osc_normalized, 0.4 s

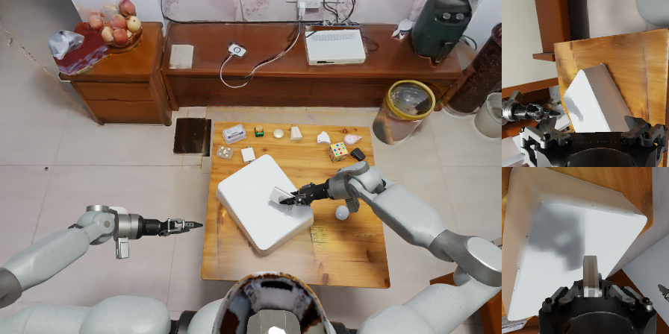R 449 -71 159, -2 77 -64, -80 37 46, 26. L 316 209 207, 19 -84 -51, 6 53 -85, 102. Camera 6 26 1298, 44 2 -90, 7 -100 1

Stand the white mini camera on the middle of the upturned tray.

[0.051, 0.104, -0.030, -0.106, -0.316, 0.302, 0.98, 0.000, 0.000, 0.000, 0.000, 0.000, 0.000, -1.00]
